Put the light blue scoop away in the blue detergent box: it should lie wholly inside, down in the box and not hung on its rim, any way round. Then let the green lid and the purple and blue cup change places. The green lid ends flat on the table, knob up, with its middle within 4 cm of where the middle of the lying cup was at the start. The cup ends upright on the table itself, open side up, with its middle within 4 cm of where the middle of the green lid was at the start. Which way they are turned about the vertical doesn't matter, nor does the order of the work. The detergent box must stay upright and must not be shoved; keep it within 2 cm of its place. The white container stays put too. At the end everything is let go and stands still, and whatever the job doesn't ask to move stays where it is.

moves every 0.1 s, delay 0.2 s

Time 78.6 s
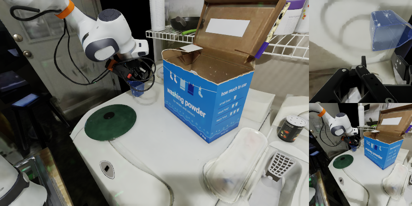C534 R477580430513586550424476561056e406469321

R493497488
R495507492
R496509494
R497507496
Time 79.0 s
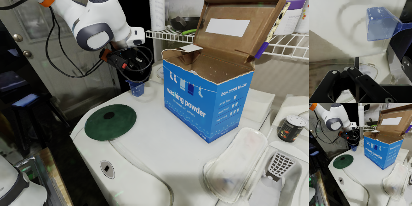C534 R476570426513586550424476561070e399466314

R499504497
R500502499
hold
hold
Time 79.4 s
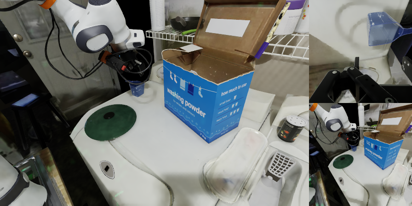C534 R475572425512586549424476561070e399466314

hold
hold
hold
hold
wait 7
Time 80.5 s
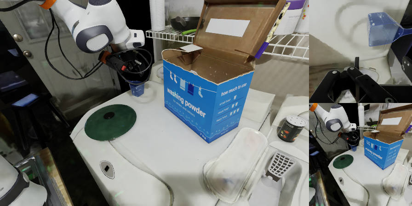C534 R475572425512586549424476561070e399466314

done
